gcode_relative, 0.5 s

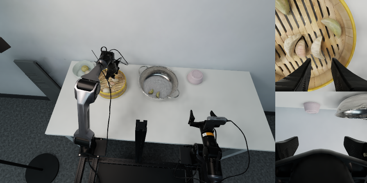R 186 -297 187, 97 1 -25, -3 100 -4, 99. L 459 226 100, 16 -3 -99, 90 -40 16, 32. Camera -188 26 981, 52 3 -86, 8 -100 1

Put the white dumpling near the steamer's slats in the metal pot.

T2 G91 G1 X2.0 Y0.1 Z-24.7 A0.4 B2.4 C-0.2 S31.4
